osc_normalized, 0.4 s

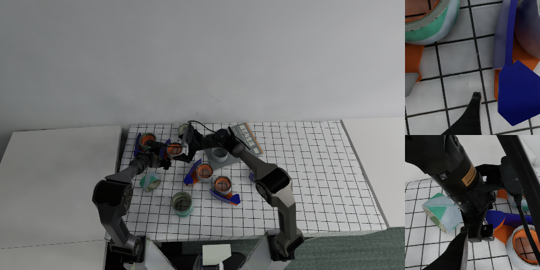R 374 117 202, 14 84 -53, 98 -17 -1, 97. L 378 223 48, 39 -9 -92, -22 -97 0, 72. Camera -95 20 1066, 52 -1 -85, -1 -100 0

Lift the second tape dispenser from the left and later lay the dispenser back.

[0.000, 0.000, 0.000, 0.000, 0.000, 0.000, -1.00, 0.010, -0.001, -0.032, 0.000, 0.000, 0.000, -0.40]
